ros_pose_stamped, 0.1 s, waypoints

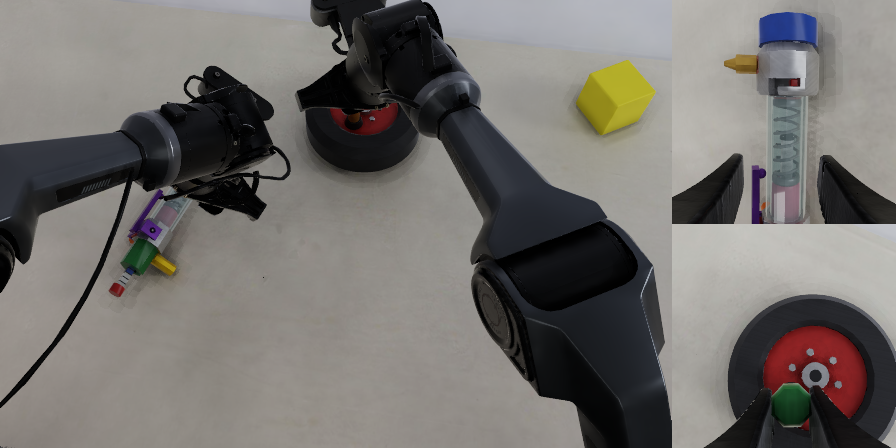R 526 -14 110, 44 24 -86, 48 -88 0, 20. L 401 165 73, 30 39 -87, -27 -84 -47, 42. Camera 10 -61 722, 48 7 -87, 14 -99 0
right_pose: {position: {x: 0.5256, y: -0.0137, z: 0.1096}, orientation: {x: -0.935, y: -0.239, z: -0.253, w: 0.066}}
right_gripper: {position: 0.0204}
left_pose: {position: {x: 0.4010, y: 0.1653, z: 0.0731}, orientation: {x: -0.951, y: 0.171, z: -0.118, w: 0.228}}
left_gripper: {position: 0.0424}

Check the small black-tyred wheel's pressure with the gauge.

right_pose: {position: {x: 0.5263, y: -0.0133, z: 0.1099}, orientation: {x: -0.937, y: -0.232, z: -0.253, w: 0.063}}
right_gripper: {position: 0.0000}
left_pose: {position: {x: 0.3998, y: 0.1651, z: 0.0767}, orientation: {x: -0.952, y: 0.169, z: -0.117, w: 0.225}}
left_gripper: {position: 0.0432}
